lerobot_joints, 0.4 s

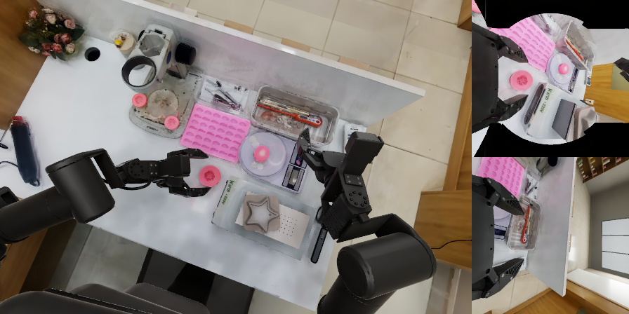R joints 1 -18 -9 -142 -49 83 -23, 474 -220 184, 79 14 -60, 17 -98 -1, 108. L joints 9 44 -30 -142 7 60 -27, 282 49 52, 29 -61 -74, -91 -42 0, 87. Camera 239 -54 780, 16 6 -99, 33 -94 0
{"right_j1.pos": 0.7, "right_j2.pos": -17.9, "right_j3.pos": -9.5, "right_j4.pos": -142.3, "right_j5.pos": -48.9, "right_j6.pos": 82.6, "right_j7.pos": -23.1, "right_grip.pos": 100, "left_j1.pos": 8.8, "left_j2.pos": 43.6, "left_j3.pos": -30.4, "left_j4.pos": -142.5, "left_j5.pos": 6.7, "left_j6.pos": 59.8, "left_j7.pos": -27.5, "left_grip.pos": 81}

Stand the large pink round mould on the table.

{"right_j1.pos": 0.7, "right_j2.pos": -17.9, "right_j3.pos": -9.5, "right_j4.pos": -142.3, "right_j5.pos": -48.9, "right_j6.pos": 82.6, "right_j7.pos": -23.1, "right_grip.pos": 100, "left_j1.pos": 9.1, "left_j2.pos": 42.4, "left_j3.pos": -33.6, "left_j4.pos": -137.3, "left_j5.pos": 4.6, "left_j6.pos": 55.0, "left_j7.pos": -26.1, "left_grip.pos": 81}
